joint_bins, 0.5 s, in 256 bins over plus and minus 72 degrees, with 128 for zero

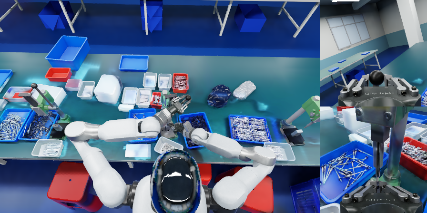R joints -5 42 -62 105 71 -16 12, 537 -2 128, 57 62 -54, 73 -68 -1, 6. L joints -20 -44 51 -128 -82 23 -38, 507 -99 501, 73 -67 -9, -66 -68 -31, 31. Camera -101 36 1273, 57 3 -82, 5 -100 1

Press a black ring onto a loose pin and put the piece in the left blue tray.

128 128 128 128 128 128 128 0 122 126 118 154 96 139 145 0
